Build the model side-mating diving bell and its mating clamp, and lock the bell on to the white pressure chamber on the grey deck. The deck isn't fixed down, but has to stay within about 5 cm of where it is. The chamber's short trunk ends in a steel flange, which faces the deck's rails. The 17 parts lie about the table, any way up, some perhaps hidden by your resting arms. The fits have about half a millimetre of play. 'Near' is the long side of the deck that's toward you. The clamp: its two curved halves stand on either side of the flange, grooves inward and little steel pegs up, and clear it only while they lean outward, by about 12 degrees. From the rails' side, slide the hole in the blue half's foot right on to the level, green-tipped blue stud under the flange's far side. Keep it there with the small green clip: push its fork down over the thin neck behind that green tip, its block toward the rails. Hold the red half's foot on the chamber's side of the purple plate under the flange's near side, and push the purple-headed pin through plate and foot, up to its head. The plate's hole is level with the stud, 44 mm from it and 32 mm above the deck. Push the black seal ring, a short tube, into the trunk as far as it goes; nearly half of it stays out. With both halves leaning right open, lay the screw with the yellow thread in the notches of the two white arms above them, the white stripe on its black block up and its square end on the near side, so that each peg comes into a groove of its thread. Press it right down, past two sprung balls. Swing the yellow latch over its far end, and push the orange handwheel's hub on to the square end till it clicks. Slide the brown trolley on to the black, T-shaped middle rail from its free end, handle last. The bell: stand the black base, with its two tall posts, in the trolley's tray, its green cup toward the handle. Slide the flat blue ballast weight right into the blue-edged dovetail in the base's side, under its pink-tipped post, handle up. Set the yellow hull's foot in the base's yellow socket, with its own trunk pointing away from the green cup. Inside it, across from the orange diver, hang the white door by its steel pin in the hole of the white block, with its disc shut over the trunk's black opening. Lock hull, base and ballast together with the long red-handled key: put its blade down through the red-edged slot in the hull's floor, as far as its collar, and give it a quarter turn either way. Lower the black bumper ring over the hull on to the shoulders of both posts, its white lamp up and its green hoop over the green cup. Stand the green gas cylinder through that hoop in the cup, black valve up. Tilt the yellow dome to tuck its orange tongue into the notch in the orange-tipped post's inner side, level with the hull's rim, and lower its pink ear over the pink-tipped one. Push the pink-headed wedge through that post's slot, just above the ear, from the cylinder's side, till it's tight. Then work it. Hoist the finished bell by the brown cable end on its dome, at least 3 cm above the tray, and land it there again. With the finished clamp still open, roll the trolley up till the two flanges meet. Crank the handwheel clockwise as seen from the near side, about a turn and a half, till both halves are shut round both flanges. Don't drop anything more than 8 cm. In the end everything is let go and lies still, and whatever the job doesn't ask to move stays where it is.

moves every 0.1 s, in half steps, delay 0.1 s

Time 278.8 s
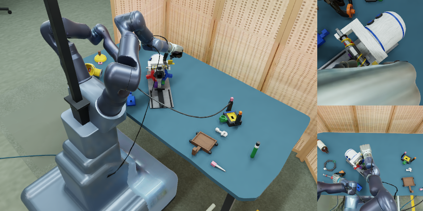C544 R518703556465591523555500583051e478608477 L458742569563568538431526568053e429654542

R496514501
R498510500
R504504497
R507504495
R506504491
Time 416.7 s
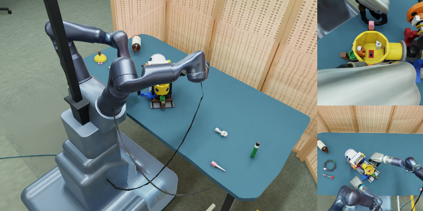C544 R521715526439579491488502599012e537633435 L477739523528596498490505599000e459641503

L500500500500500500500
hold
hold
hold
hold
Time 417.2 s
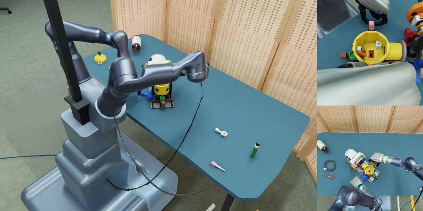C544 R521715526439579491488502599012e537633435 L477739523528596498490505599000e459641503

R500502498500500500523
R500502498500500500523
R500502498500500500513
R501498504500502502505
R501496504
R501498504
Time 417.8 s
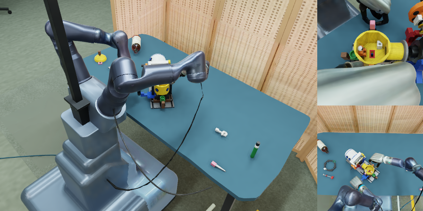C544 R521715525439578491488503599024e537633435 L477739523528596498490505599000e459641503

R500498502
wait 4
L496500499
L492500499
L495500495499502496500
L496500491499502492500
L497502493
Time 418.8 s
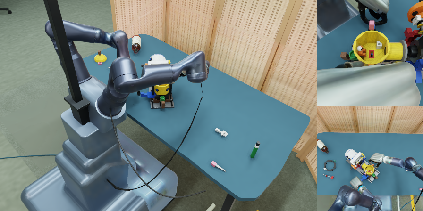C544 R521715525438578491489503599024e537633435 L477739522531595497491506599000e459641503

L497502496
hold
L496500499
L496502499
L496502499
hold
L500500500
L502500500
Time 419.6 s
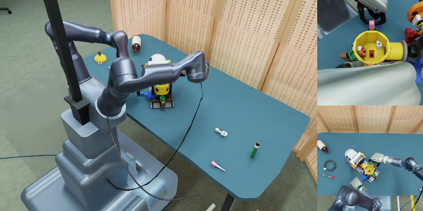C544 R521715525438578491489503599024e537633435 L477739522532595497491506599000e459641503

L504500501
L504500501
L504500499
L506500499
L506500501
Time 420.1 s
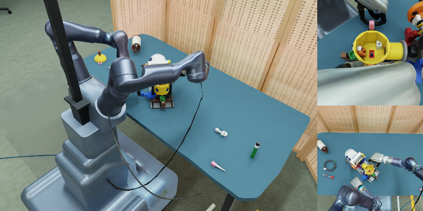C544 R521715525438578491489503599025e537633435 L477739522532595497491506599000e460641503

L508500501
L510500500e504490489
L512498498e506488487
L518496499
L521494502
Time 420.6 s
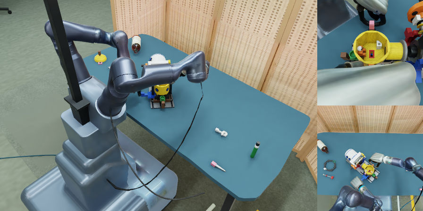C544 R521715525438578491489503599025e537633435 L479739522532595497491506599000e460640501

L513496502
L510498500
L512500500
L512500500
L514498499
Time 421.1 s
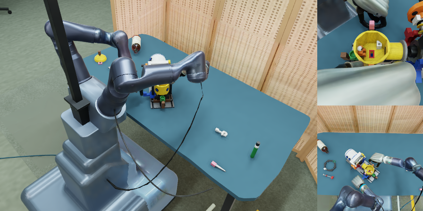C544 R521715525438578491489503599025e537633435 L482739522532595497491506599000e460639501

L514498497
L510500498
L510500498
L512500500e504492487
L510500498e504492487
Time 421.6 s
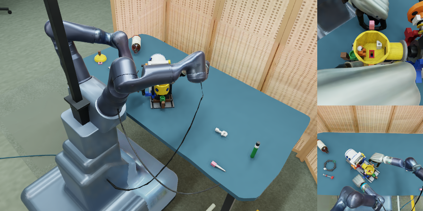C544 R521715525438578491489503599025e537633435 L484739522532595497491506599000e460639500

L510498500
L511498502
L510500500
L508500499
L506500499
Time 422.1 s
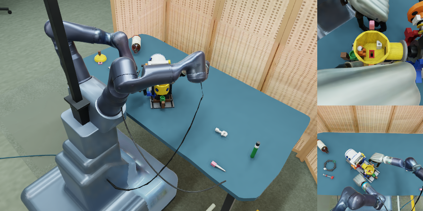C544 R521715525438578491489503599025e537633435 L486738522532595497491506599000e461639498

L506500499
L506500499
L508500499
L508498499
L510496498
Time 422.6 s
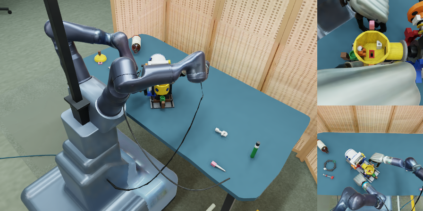C544 R521715525438578491489503599025e537633435 L487738522531595497491506599000e460639498

L510496498
L510496500
L510496500e502490491
L510496500e502490491
L511496502
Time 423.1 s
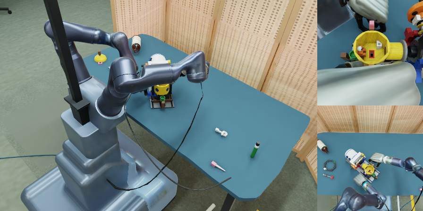C544 R521715525438578491489503599025e537633435 L487738522531595497491506599000e461638497

L511496502
L511496502
L511496502
L511496502
L511498502
R508476501 L496478501
R517454503 L482458499
R532466486498504488500 L466464525493506495540
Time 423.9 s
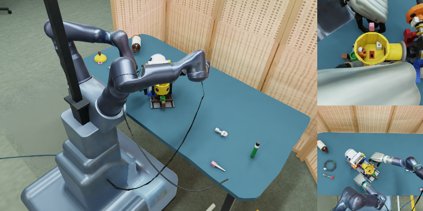C544 R523710526438578491489502599025e537630434 L486734522533594497491507599000e461634501

R540490466494510479500 L456482549484508491540
R542502464494512479500 L459492552484508493540
R546506465494512479500 L463500554484508493526
R542510462494512477500 L464506560482510491514
R541510460494514477500 L460508568482510493506
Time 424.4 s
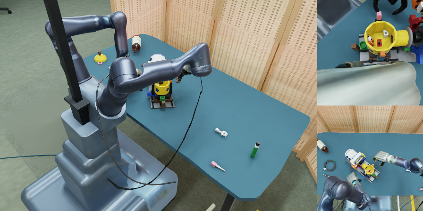C544 R530709518451587492497508600025e538621428 L478732532540590482500520598053e457624517

R542510462494514479500 L460504568488512492500e448488591
R544512461492512477500 L460500568494514491500e442496584
R542514462492512477500 L458500569496514491500
R526510475495508487500 L472502544499508494500
R528510474495508487500 L472498544505510495500
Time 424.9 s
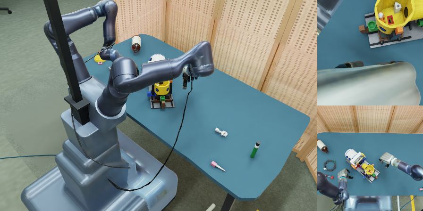C544 R540712509468594490510513599025e539616423 L470732550546583470514527595055e443621539

R535512467492510479500 L469494555509516492500
R538516462492512477500 L458490571511516492500
R541518460489514476500 L458488567515518491500
R543522457487514474500e496490521 L456486567519518490500
R535518467490510479500e497492525 L461490554515514493500
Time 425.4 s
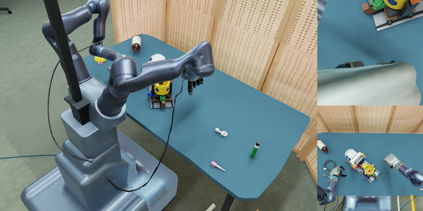C544 R548716501483598486522518596025e539616422 L464730562549581470530517594055e433623547

R535520469488508478500 L459486550517514493500
R538526462485512474500 L451482552522518490500
R527522471488510482500 L455488543519512492500
R525522473488510482500 L451486533519512494500
R534528465483512477500 L443480531523516494500
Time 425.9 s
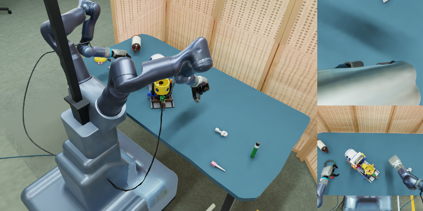C544 R557721492502597476536522591025e537618431 L455725574554581476545497589055e419630554

R525524471487510482500 L446486528520510496500e446524514
R524520475488510480500 L446486518520510496500e445528510
R531522470485510476500 L439478520525510493500
R524522473488510482500 L442484515520508496500
R524520473488512478500 L449488510516508497500
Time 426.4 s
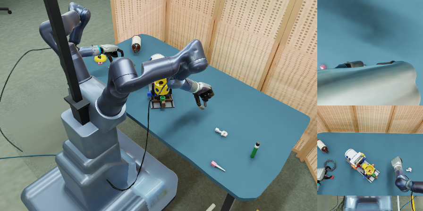C544 R565727485516592463549525584025e535626440 L441720579556581486553478582055e406637556

R527522469484514470500 L449484511520510496500
R526524465482516469500 L451488511518506499500
R524520465482516469500 L461490507514506497500
R520520468484514468500 L476496504508502499500e467504498
R518522468484514468500 L489502504e478494500
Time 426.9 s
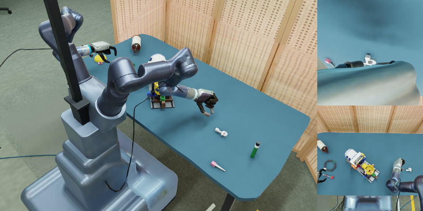C544 R572731477533580449564521574025e529639450 L432717580559580492557466575055e398642555

R509514480491508483500 L497500505
R503516485494504491500 L494502503
R511518484496504489500 L494504503
R509522480494504491500 L494502503
R506516487495504495500 L496502503e488492502
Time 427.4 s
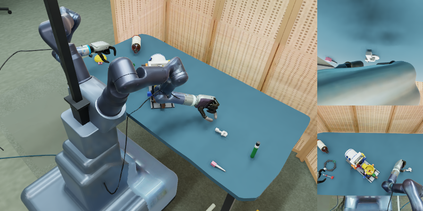C544 R575735472541570441572515567025e522651454 L432717581559580493556465575055e395642555

R504514491 Le486490503
R502516491
R502514489
R502514491
R503514493
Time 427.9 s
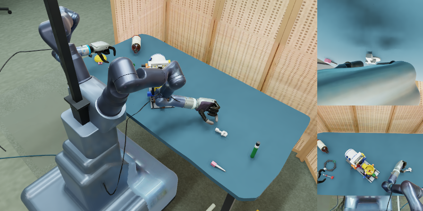C544 R576738470541569440573515566025e520655453 L431717581559581493556465575055e393641555

R503514493
R501510494
R499506496 Le490494500
Le490494500
hold
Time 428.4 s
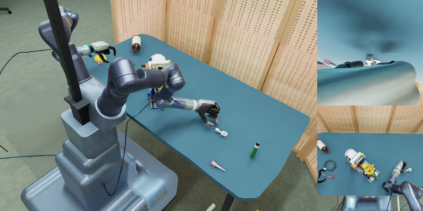C544 R577739470541569440573515566025e520656453 L432717581558581493556465575055e392640555

hold
hold
hold
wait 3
R501504496500496500500
R504508491500494500500
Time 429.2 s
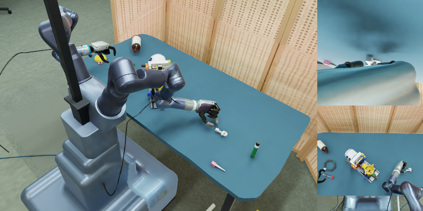C544 R577740469541569440572515567025e520657452 L432717581559581493556465575055e392640555

R504510487500494500500
R506508489502494500500
R504508489500494500500
R506506491
R506508491
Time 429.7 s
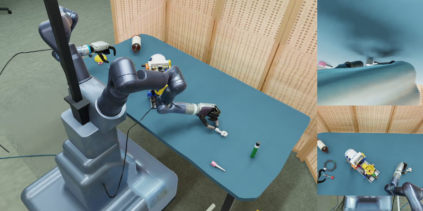C544 R577743467544569442569515571025e521658450 L432717581558581493556465575055e392640555

R505506495
R501506496
R503506495
R503506495
R501504496
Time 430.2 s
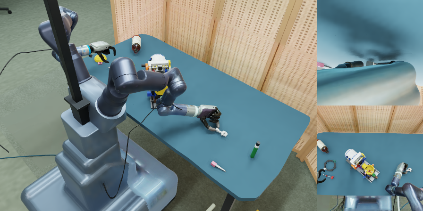C544 R579744465544569442569515571025e521659448 L432717581558581493556465575055e392640555

R501504496
R503504495
R502504498
R502504498
hold
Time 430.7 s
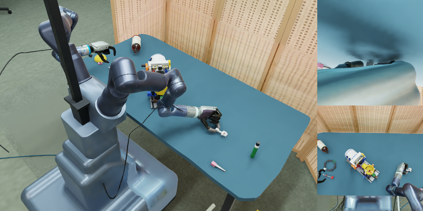C544 R579745464544569443569515571025e521660448 L432717581558581493556465575055e392640555

hold
hold
hold
R500500500500500500473
R500500500500500500473
R500500500500500500492
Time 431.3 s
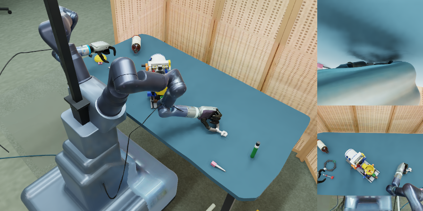C544 R579745464544569442569515571013e521659448 L432717581558581493556465575055e392640555

R500500500500500500492
R500500500500500500492
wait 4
R500476500
R498454500
R493434518513508504492
R481430530524516510492
R475430539528518511492
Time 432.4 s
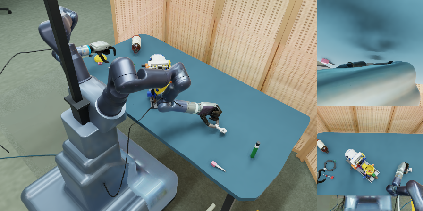C544 R576735466537575446572513568013e526650449 L432717581558581493556465575055e392640555

R472434538530520511492
R470438538531520513492
R468440538529518513492
R465442541529518513492
R463444543531518513492
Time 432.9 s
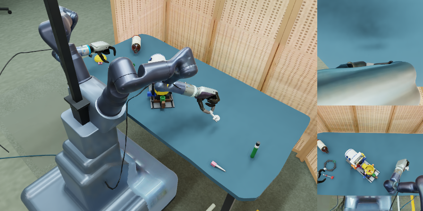C544 R567721476519591463582506557013e530636449 L432717581558581493556465575055e392640555

R459446544531518513492
R457446545529518513492
R454448547529516513492
R450448550531516513492
R446450551531516513492
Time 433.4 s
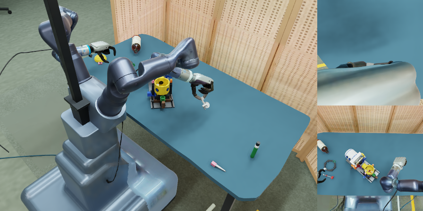C544 R557709486505599486589502545013e530628450 L432717581558581493556465575055e392640555

R446450551530516511492
R448458548528514511492
R451464544527514511492e490500514
R463474531518510507492e492502512
R461480532520510507492
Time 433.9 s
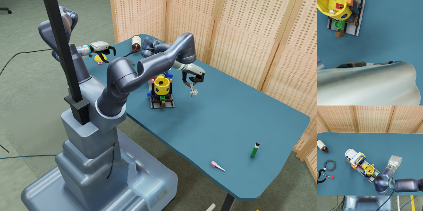C544 R544699498494599511595502533013e528625453 L432717581558581493556465575055e392640555

R453478541524512510492
R461482532518508507492
R461486534518510507492
R452486539524514510492e473494531
R459490532518510507492e476486525
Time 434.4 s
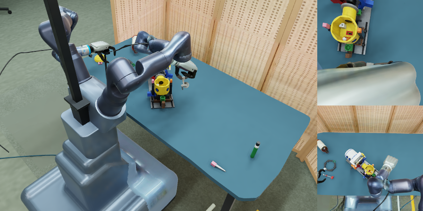C544 R534695507489594532597503522013e524626458 L432717581558581493556465575055e392640555

R461496530515510505492
R450498540522514508492
R457500532518508507492
R459502532517510505492
R450506540521514506492e460500534
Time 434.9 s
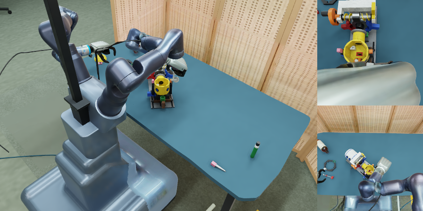C544 R524695515488586549599507512013e518627465 L432717581558581493556465575055e392640555

R455506533517508505492e464490527
R458508528515508505492
R457510532520512507492
R457510530516510507492
R466508525513508504492e467500518
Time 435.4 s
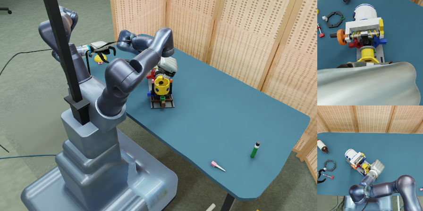C544 R513697524490576565599512502013e509630471 L432717581558581493556465575056e392640555

R471508522511506504492e470494516
R474510515507502503492
R482506513507504503492
R489502508
R495504505
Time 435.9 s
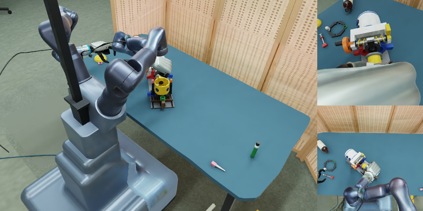C544 R507699528491570571599515498013e503631474 L432717581558581493556465575056e392640555

R496510503e491490504
R496514501e491488506
R498512502
R500510502
R498508502
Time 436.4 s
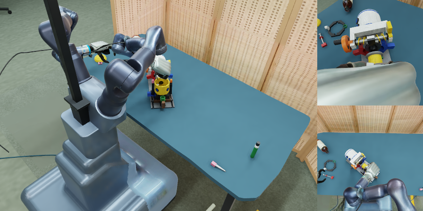C544 R507702529491570571599515498013e502630475 L432717581558581493556465575056e392640555

hold
hold
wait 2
R502504500501500496492
R504510497503500493492
R500510498
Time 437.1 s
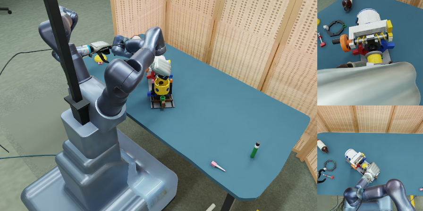C544 R507704529493569572599513498013e501632475 L432717581558581493556465575056e392640555

R500510500
R500512500
R500510500
R500512500e493496503
R500514500e491496504
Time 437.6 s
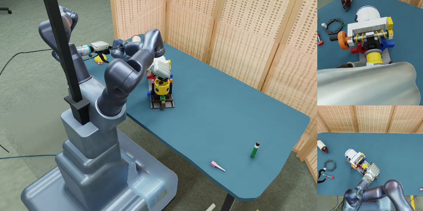C544 R507707528493569572599512498013e500633475 L432717581558581493556465575056e392640555

R498506500
R498504502
R498510502
R496510503
R496508501
